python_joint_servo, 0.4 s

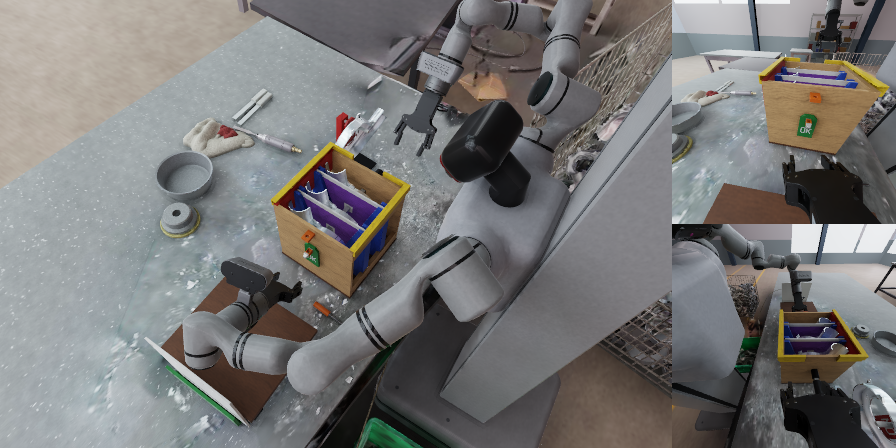R joints 25 47 -99 -105 -54 -74 122, 258 -156 272, 3 64 -77, 100 -4 0, 59. L joints -27 -76 94 40 71 94 -76, 335 262 132, 9 -76 -64, -99 -15 3, 54. Camera -27 595 1090, 31 -46 -83, -83 -56 0
right.servo_j([0.431, 0.817, -1.730, -1.839, -0.946, -1.300, 2.125])
right.gripper.move(0.059)
left.servo_j([-0.467, -1.333, 1.645, 0.701, 1.246, 1.649, -1.328])
left.gripper.move(0.054)

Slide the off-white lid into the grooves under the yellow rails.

right.gripper.move(0.060)
left.servo_j([-0.343, -1.226, 1.579, 0.790, 1.203, 1.632, -1.451])
left.gripper.move(0.055)
